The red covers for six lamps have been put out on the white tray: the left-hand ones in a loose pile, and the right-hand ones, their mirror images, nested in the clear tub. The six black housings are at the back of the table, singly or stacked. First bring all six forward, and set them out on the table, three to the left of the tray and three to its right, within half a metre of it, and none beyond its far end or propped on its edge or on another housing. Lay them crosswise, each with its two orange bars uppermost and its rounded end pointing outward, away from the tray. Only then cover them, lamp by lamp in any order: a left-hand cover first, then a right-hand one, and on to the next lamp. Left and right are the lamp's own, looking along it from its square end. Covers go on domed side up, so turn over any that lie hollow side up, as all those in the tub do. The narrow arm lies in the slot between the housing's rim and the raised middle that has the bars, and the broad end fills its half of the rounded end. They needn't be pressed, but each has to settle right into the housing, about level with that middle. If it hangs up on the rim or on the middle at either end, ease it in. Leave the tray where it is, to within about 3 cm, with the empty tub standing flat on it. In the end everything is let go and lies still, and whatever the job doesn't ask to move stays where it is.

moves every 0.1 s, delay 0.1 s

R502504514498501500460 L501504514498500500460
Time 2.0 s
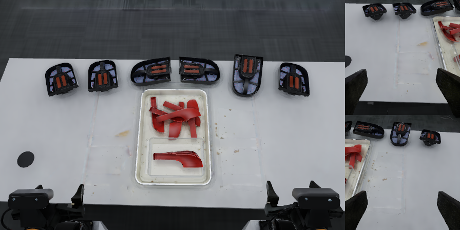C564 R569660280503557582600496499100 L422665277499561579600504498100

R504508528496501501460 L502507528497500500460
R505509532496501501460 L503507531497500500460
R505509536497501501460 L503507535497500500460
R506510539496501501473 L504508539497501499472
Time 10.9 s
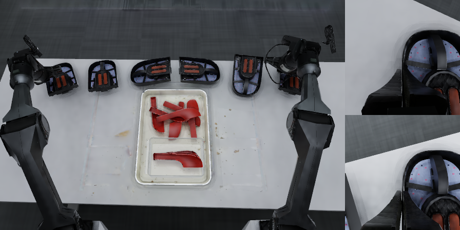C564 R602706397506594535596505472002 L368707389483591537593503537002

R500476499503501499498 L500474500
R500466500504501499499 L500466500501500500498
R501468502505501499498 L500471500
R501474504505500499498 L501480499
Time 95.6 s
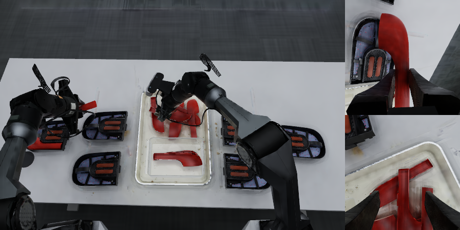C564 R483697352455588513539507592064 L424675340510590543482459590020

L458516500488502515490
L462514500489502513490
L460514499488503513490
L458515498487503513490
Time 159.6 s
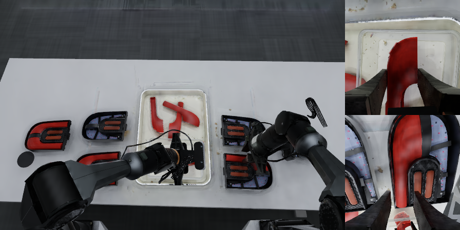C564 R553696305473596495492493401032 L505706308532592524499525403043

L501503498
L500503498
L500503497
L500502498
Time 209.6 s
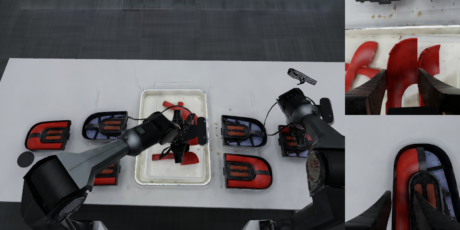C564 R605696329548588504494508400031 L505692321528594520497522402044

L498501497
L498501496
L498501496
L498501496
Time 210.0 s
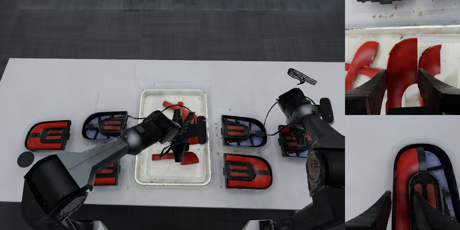C564 R605696329548588504494508400031 L505692321528594520496522402044

L499501497
hold
hold
hold
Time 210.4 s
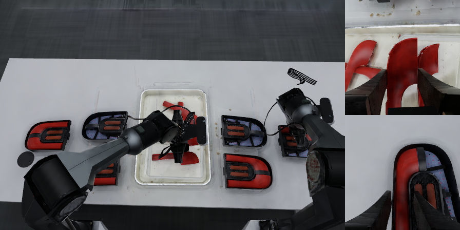C564 R605696329548588504494508400031 L504693320527594518497520402044

hold
R488494497502499506500 L500498499498495497490
R476489494504498512500 L499496498496490494490
R465484492506496516500 L498494497494486491490
R460485489507495518500 L497492497494484489490
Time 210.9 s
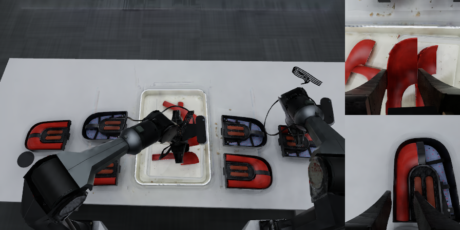C564 R600693329542591507493511401031 L504693320529594517502517401044

R466490489505495515500 L499491499496486490490
R465490490505494515500 L500490500496486490490
R463489490506493516500 L499489499495485489490
R467490491506494514500 L499490499495487490490
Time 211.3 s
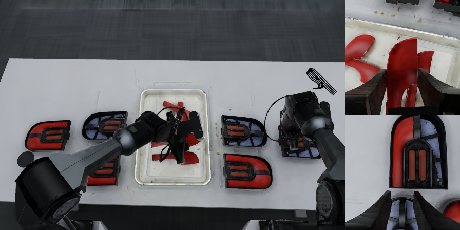C564 R589688326524596515495517402031 L504691318535592515518509402044

R465489491506493515500 L499490499495486490490
R463488490506493516500 L500490499494485489490
R467490491506493514500 L499491499495486490490
R465489490506493515500 L499491500495486490490
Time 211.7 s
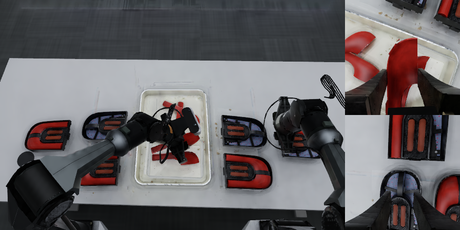C564 R577683323506597523498523403031 L504689317542590514533499406044

R463488489506492516500 L499490500494485490490
R467489491506493514500 L499490500495487491490
R466489489506492514500 L499490500494486490490
R463488487506492515500 L499490499493486489490
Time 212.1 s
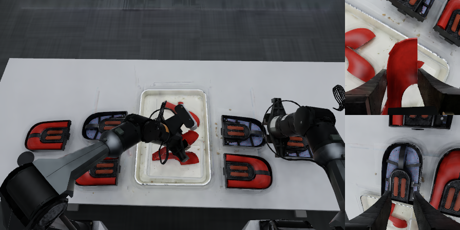C564 R566678321488595531500531405031 L504688316548587513545489411044

R468490489505493513500 L499491500494487491490
R466488488506492514500 L499491500493486490490
R464487487506491515500 L498490500493485490490
R469489488505492513500 L498491500494487491490
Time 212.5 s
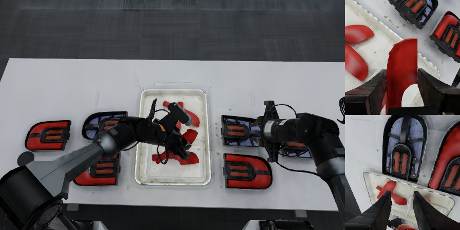C564 R554673318472589536503538408031 L504686315554583513555476420044

R468488488506491514500 L498491500493487491490
R465486487507490515500 L498490500491486490490
R472489489505491513500 L498491501493488491490
R470487488506491514500 L498491500492487491490
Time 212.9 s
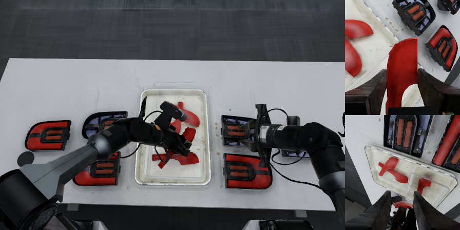C564 R543668314454580538505545411031 L504684314561579513562463431044

R467485486507489515500 L498491499490486490490
R474489488506492512500 L498492500493489492490
R473487487506490513500 L498491499491488491490
R470484485507489515500 L497490498489487490490
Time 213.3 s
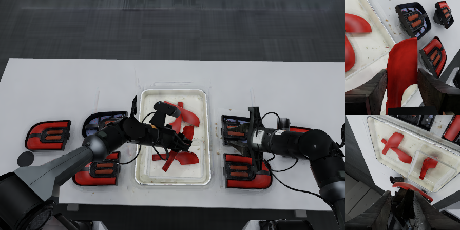C564 R534663311439570539506553415031 L504681314566574513566451443044

R466481483508486518500 L497490498486485488490
R466479482509485519500 L498489497485485487490
R469478481510485519500 L498489496484485487490
R471477481510484518500 L499489495483486487490
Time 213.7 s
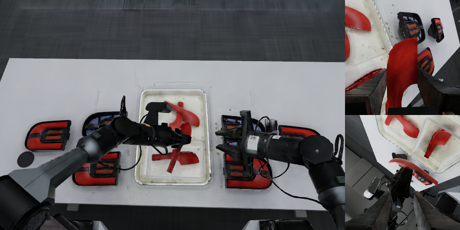C564 R523656306422553534508561421031 L504679314573567515567436462044

R466485487508485517500 L499489495484487487490
R461494493505486516500 L499490495485489488490
R467501498502490513500 L498491495488492491490
R482505502500496507500 L498490495486492490490
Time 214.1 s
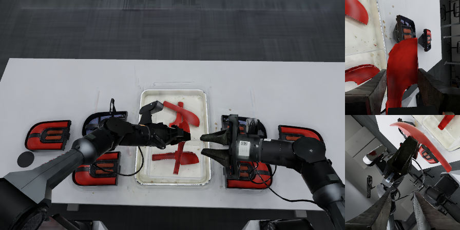C564 R511650301409535522510570429031 L504676313579559516561423484044

R493505504 L498490495484491489490
R499505504 L499489495482490488490
R500506504 L499488495481490487490
R500506503 L499488495481491487490
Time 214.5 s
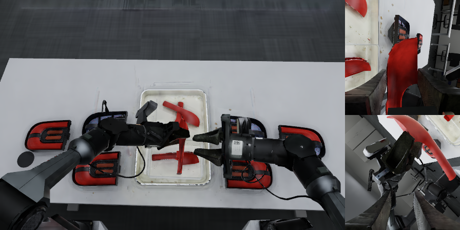C564 R508650301407531519509571430031 L504673313584552515553415504044

R501505503 L498487495480491487490
R501504502 L498487496480492487490
R501503502 L498488496479493487490
R500502501 L498488496479494487490
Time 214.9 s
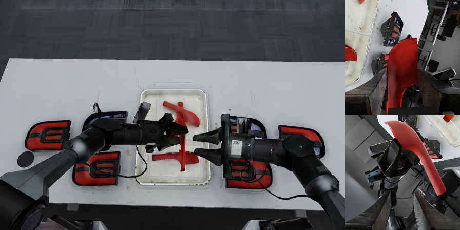C564 R508651302407531520508570429031 L504669313589543515538412527044

L498489496478494487490
L498492496478495489490
L497493496478496490490
L498496496483497492490
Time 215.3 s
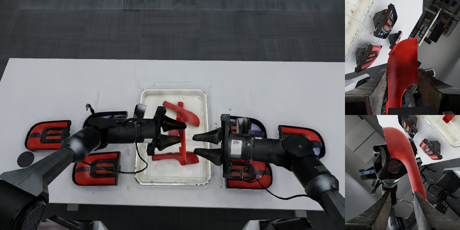C564 R508652302407531520508570429031 L504664313593534513524416549044

L498495497483498492490
L498495497482498492490
L497495497483499493490
L498497497489500495490
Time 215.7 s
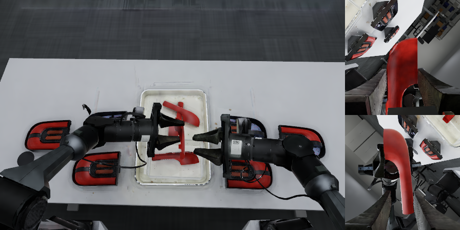C564 R508652302407531520508570429031 L503662314595528512515424563044

L500498497495500497490
L501499497
L500500497
L500500497
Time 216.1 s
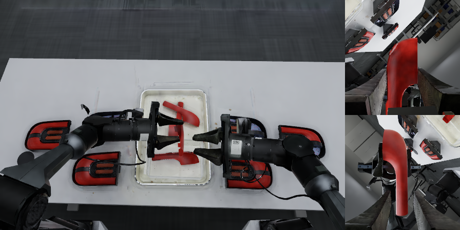C564 R508652302407531520508570429031 L503661314596526511512427568044

L500501497
L500501496
L500501497
hold
hold
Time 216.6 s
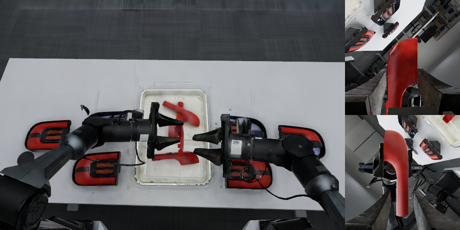C564 R508652302407531520508570429031 L503661313596525510512428569044

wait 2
R493503501500500501500
R487505503500500502500
R485506504500500503500
R490504504
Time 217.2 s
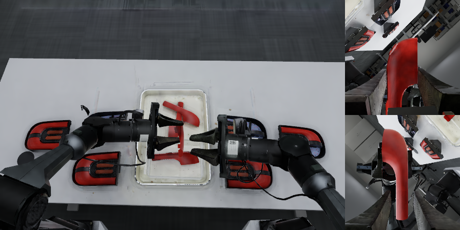C564 R505653302407530520507569428031 L503661313596525510512428569044

R492503503
R492502502
R492503502500500501500
R492503503
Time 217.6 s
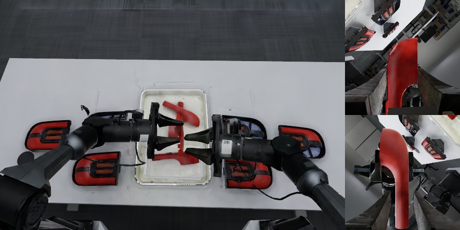C564 R502654303406528520506570428031 L503661313596525510512428569044

R492503503500500502500
R491503502
R494501501
R497500501
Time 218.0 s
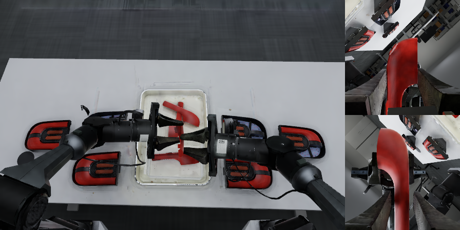C564 R499655304406527520505569428031 L503661313596525510512428569044

hold
hold
hold
R499500500501500500468
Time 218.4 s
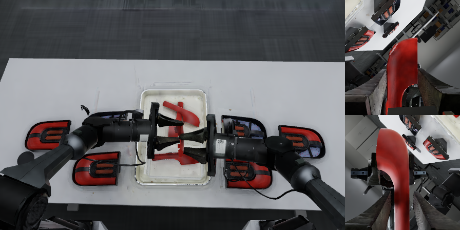C564 R499655304406527520505569428031 L503661313596525510512428569044

R500500500500500500468
R500500500500500500480
R500500500500500500481
R500500500500500500481
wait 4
L500500500500500500522
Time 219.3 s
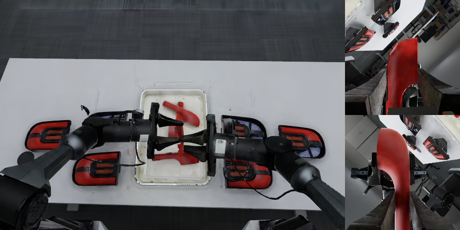C564 R499655304406527520504570428020 L503661313596525510512428569044

L500500500500500500522
L500500500500500500515
hold
hold
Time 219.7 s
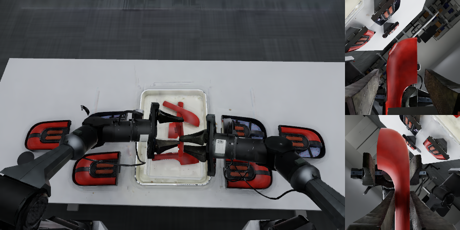C564 R499655304406527520504569428020 L503661313596525510511428569064

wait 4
R515498500500501499490 L489501502499499502500
R530496500500503497490 L477502504499498505500
R530495498499503498490 L476502503499498505500
R529502502498507494490 L486511509498495510500
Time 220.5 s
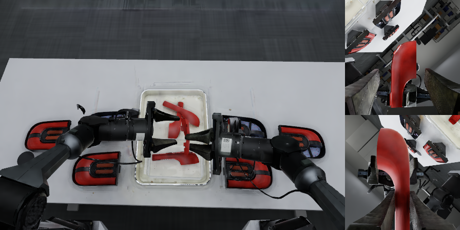C564 R504655305407529523504569428020 L499662315595528512512429570064

R530510510498512490490 L496521516497492515500
R523509510498511492490 L499519516498493513500
R526512514498513490490 L500521522498492515500
R531514516497514488490 L500525526498492518500
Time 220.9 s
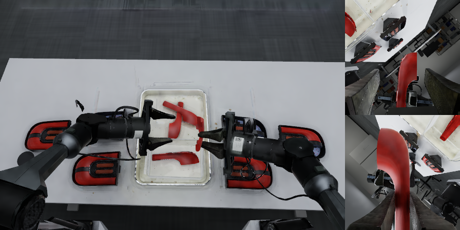C564 R513658308412537531502567426020 L497667318591539517515434573064

R527512514498512489490 L500523523498493515500
R530512514497513488490 L498524525499493516500
R534511516497513487490 L498526527499493518500
R531507515498512489490 L498522525500493516500
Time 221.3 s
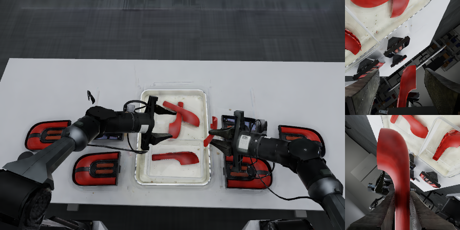C564 R522664312423549540501564423020 L497674325582554521521439577064

R534507515498512488490 L497522527500493517500
R537508514498512486490 L497523530501494519500
R534506513498511488490 L498520528501494517500
R537507512497511487490 L497521529502494517500
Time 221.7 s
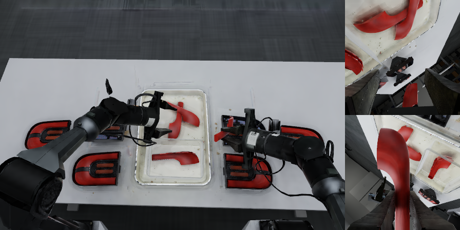C564 R532668316435561545499559420020 L496682332569569523527446580064

R541508512496511486490 L497521531503495518500
R539508511496511487490 L498519530503495517500
R541509510495510486490 L499518531504496517500
R543511509494510486490 L500518533504496517500
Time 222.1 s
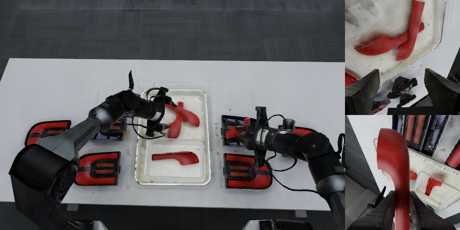C564 R544672318449572547499555416020 L496690339554581524534453582064

R542510508494509487490 L500516532504497516500
R543511506493509486490 L501517530504498517500
R545511504492509486490 L502518529504499517500
R543511503491508487490 L503517528504499516500
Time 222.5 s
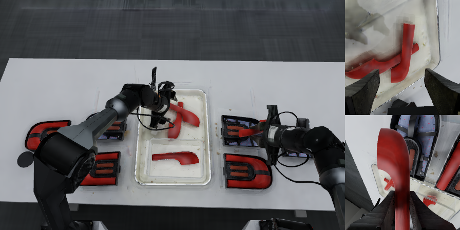C564 R557677320464582545500548412020 L495697349537589527540459582064

R544511501490507487490 L502510519503499511500
R545511498489506487490 L501502511503499505500
R545510497490506487490 L502498505502500502500
R545511495489506488490 L503496505
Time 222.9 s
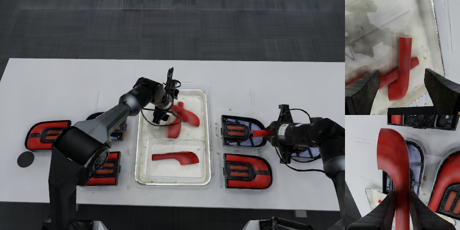C564 R570681319479591537499538407020 L495702354526593527543464582064

R546511494488506488490 L503496505
R545511493488505488490 L503496504503501500500
R546510491488505488490 L502497503
R545510489488504489490 L502498503
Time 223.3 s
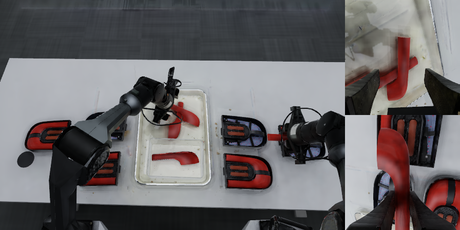C564 R584686317492597525499525403020 L495701354526593527544464582064

R542509489488504490490 L502498503
R532505492491503492490 L502498503
R525507493493503494490 L501498502
R521508493494502495490 L501498502
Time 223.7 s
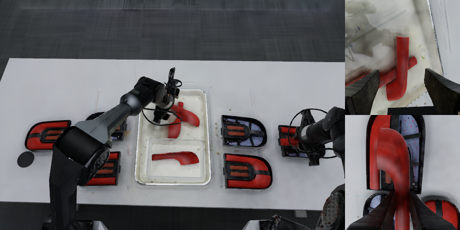C564 R596690314502599514498514401020 L496701354526592528544463581064

R519509494495502496490
R516508495496501496490
R514506496497501497490
R513505497498501497490
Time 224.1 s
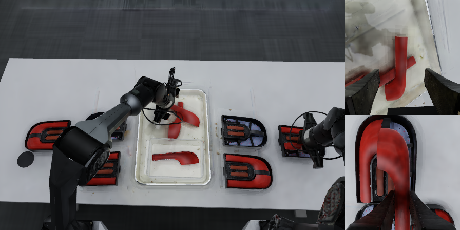C564 R599693311504600507498507400020 L496701355526592529544462581064

R513505497499502497490
R513505498499502497490
R512506497498501497490
R510505497498501497490
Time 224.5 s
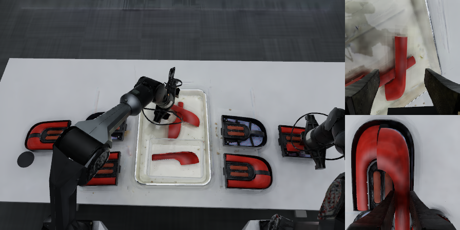C564 R602695311506600505498505400020 L496701355526592529544462581064

R508503498499501497490
R507501498
R505500499
R505500498
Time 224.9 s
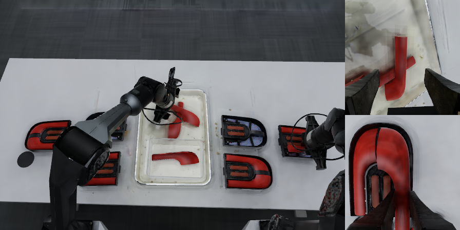C564 R603696310507600504498504400020 L496701355526592529544462581064

R505500498
R504500499
R503500499
hold
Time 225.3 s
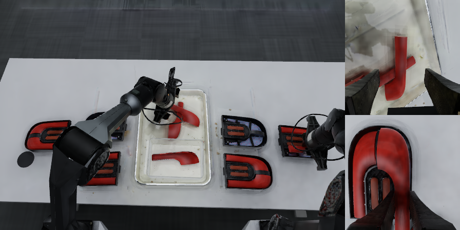C564 R604696310508600503497504400020 L496701355526592529544462581064

hold
hold
hold
R499502501 L503511503501499500471
R499504501500499499490 L506519506501499500471
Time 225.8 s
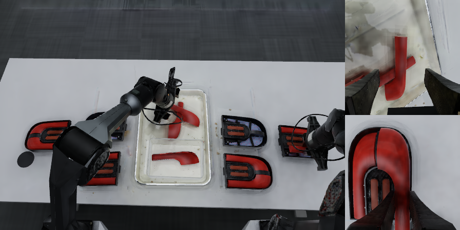C564 R604696310509600503497504400020 L496701355526592529544462581058

R499504501 L506520506501500500484
R498506502 L506520504
R498507502 L506517504
R498508502 L506515505501500500500
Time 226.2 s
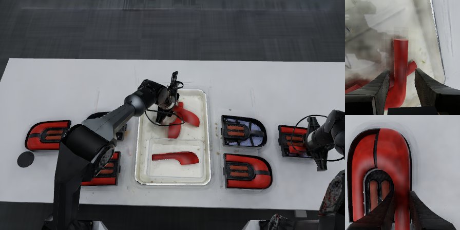C564 R605697310510599504496504400020 L497707357526592530544461581036

R498507501 L505513504
R498506501500498500490 L504512503
R498504501 L503508502
R498506501 L502505500
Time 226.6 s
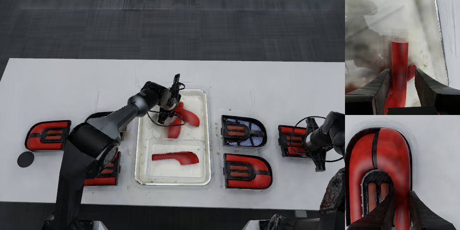C564 R605699310510599504496504400020 L498710358526592531544461581036

R498508501 L501503499
R497510501 L501502499
R497508501 L501502499
R498505501 L501503499
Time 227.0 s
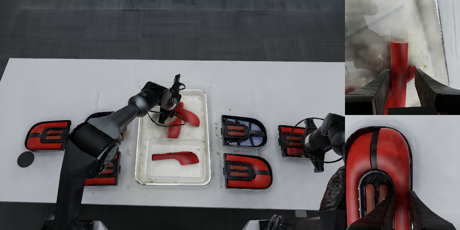C564 R605701310510599504497504400020 L499711358526592531544460581036

R498502501 L500503499
R498501501 L500502499
R498501501
R498501501
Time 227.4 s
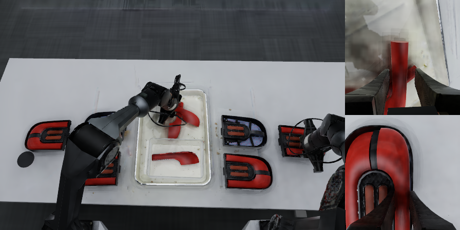C564 R605702310510599504497504400020 L499711358526591531544460581036

R498501501
hold
hold
hold
hold
